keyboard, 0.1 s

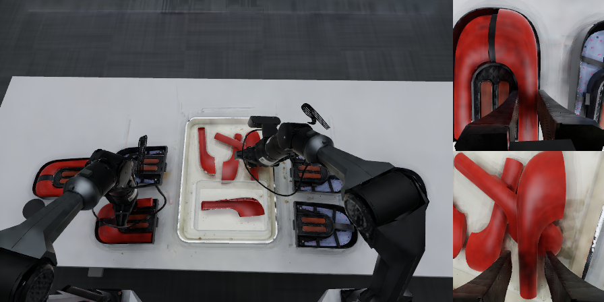R 65 818 360, -32 94 14, 94 30 15, 36. L -253 778 233, -11 99 -1, -2 1 100, 20. Camera 856, -1 90 43, 100 2 0

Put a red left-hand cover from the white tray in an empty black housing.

L> f2 x20
